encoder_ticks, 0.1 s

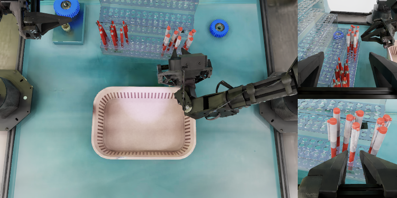R joints 9 19 29 -73 76 136, 133 -98 115, 92 11 -37, 12 -99 1, 16. L joints 67 -30 56 84 -61 -64, 178 195 272, 10 -99 -13, -100 -10 1, 62. Camera -161 6 793, 21 -2 -98, 0 -100 2
2155,2259,2381,1215,2909,3590,16,2809,1711,2686,3003,1352,1318,62

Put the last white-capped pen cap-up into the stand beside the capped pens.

2146,2089,2464,1241,2767,3482,56,2809,1711,2686,3003,1352,1318,64
